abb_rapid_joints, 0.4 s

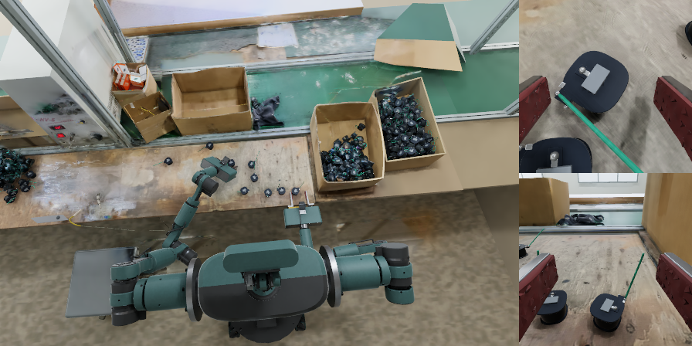R joints 110 -72 -7 103 -66 -94 -82, 353 -194 94, 100 0 -10, 0 -100 -1, 58. L joints -105 -103 126 -92 0 70 1, 563 110 28, 52 -42 -75, -62 -78 0, 61. Camera -18 -1 1257, 39 -2 -92, -9 -100 -1
T_ROB_R: MoveAbsJ [109.8,-71.6,-7.2,102.9,-66.4,-94.1,-81.7], vmax, fine, tool0;
T_ROB_R: g_MoveTo 58.3;
T_ROB_L: MoveAbsJ [-105.1,-102.9,126.2,-92.1,0.4,70.2,1.0], vmax, fine, tool0;
T_ROB_L: g_MoveTo 60.7;

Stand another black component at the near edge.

T_ROB_R: MoveAbsJ [109.9,-71.8,-7.0,102.6,-66.1,-94.1,-81.7], vmax, fine, tool0;
T_ROB_R: g_MoveTo 57.1;
T_ROB_L: MoveAbsJ [-106.2,-103.7,125.8,-87.2,0.5,66.8,1.1], vmax, fine, tool0;
T_ROB_L: g_MoveTo 15.6;
